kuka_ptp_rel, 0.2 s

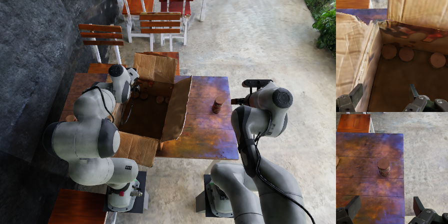R joints -5 -64 -5 -161 -1 126 -10, 356 -338 399, 50 -1 -87, 3 -100 3, 87. L joints 1 -11 -2 -148 2 155 -3, 518 294 221, 33 1 -94, 2 -100 -1, 79. Camera -188 20 1242, 49 2 -87, 5 -100 0

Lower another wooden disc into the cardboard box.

L: PTP_REL {A1 1.40, A2 -1.23, A3 0.56, A4 -0.08, A5 0.48, A6 -1.21, A7 -0.99}
L: GRIP(79.2)
